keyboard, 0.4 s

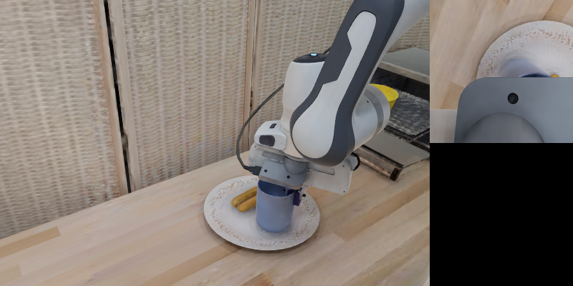R 167 477 604, 0 100 0, -89 0 45, 4. Camera 566, 0 50 87, 100 -1 0

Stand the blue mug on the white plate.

> a1 w1 x4
